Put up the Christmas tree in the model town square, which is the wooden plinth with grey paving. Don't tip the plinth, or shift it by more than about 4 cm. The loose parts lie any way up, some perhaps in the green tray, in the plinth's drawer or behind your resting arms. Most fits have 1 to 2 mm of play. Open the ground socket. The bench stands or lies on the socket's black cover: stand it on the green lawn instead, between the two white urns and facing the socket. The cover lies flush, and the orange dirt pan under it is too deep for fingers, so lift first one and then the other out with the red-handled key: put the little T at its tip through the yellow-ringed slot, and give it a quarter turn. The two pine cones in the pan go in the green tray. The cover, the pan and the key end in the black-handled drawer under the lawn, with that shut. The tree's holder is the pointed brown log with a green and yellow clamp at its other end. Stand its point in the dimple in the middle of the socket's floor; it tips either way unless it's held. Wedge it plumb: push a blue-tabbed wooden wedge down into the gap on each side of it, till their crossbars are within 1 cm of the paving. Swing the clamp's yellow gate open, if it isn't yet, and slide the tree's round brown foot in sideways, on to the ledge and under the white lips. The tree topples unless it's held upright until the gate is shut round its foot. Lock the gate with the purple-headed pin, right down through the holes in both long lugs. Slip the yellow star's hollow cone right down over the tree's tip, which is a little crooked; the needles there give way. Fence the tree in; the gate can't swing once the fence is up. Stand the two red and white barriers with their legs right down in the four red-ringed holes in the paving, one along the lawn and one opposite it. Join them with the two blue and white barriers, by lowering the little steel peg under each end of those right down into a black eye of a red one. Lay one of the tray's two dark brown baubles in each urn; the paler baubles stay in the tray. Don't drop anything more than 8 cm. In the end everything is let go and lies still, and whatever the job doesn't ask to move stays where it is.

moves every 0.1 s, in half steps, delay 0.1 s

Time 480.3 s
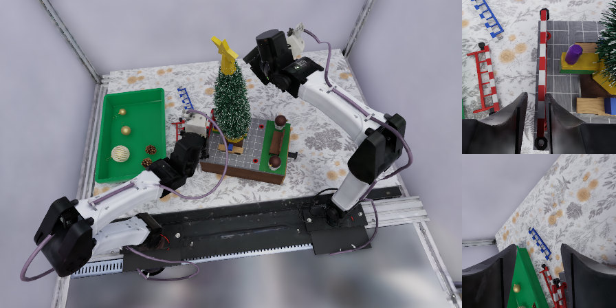C563 R514647407488547587566570471054 L472683360516538591598502482022

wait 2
R503508488493488491493 L497496488
R507516475486476480493 L493492473496500504500
R509522457480458467495 L490476452496500504500
R515522441475444457500 L485464436495498505500
R522510434473434453500 L465464474469490508500
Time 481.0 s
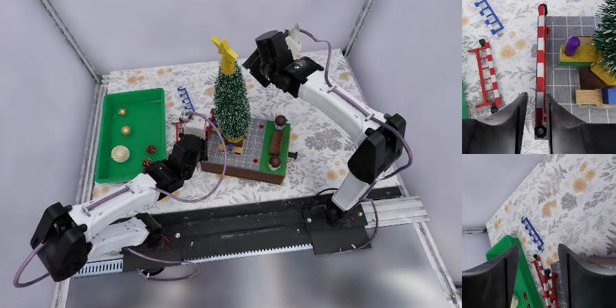C563 R512650402480555581575562477047 L471681355518540590598503480022

R528504431474430451500 L443470519442480511500
R528506437475434453500 L423488555416472516500
R523514440475438455500 L417522553395476520500
R518522454478450461500 L425558539387482515527
